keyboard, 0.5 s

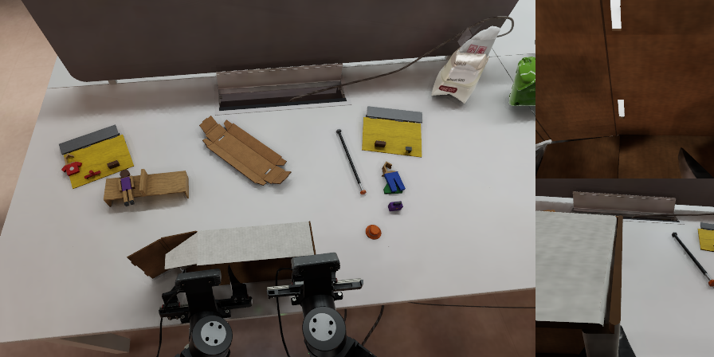R 75 650 216, -9 21 97, 100 0 9, 8. L -128 703 188, -12 34 93, 99 2 12, 87. Camera 748, 0 86 51, 100 0 0

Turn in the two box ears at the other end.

R> x8 L> a9 r44 s44 e3 x31
